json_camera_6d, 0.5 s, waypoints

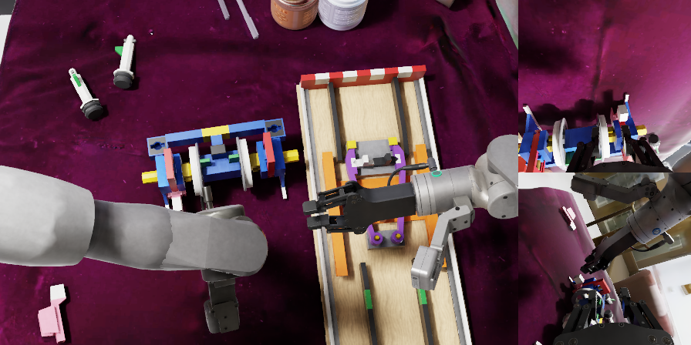R 75 59 940, -98 17 13, -21 -63 -75, 29. L -86 80 1023, -18 1 98, -97 17 -18, 27. Camera 1113, 0 -32 -95
{"right": {"position": [0.075, 0.059, 0.940], "rotation": [0.048, 0.759, -0.649, -0.213, -0.627, -0.749], "gripper": 0.029}, "left": {"position": [-0.086, 0.080, 1.023], "rotation": [0.169, 0.985, 0.017, -0.969, 0.170, -0.178], "gripper": 0.027}}

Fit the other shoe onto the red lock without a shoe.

{"right": {"position": [0.058, 0.049, 0.905], "rotation": [0.214, 0.852, -0.479, -0.120, -0.463, -0.878], "gripper": 0.028}, "left": {"position": [-0.184, 0.157, 1.021], "rotation": [0.213, 0.967, -0.142, -0.942, 0.164, -0.292], "gripper": 0.027}}
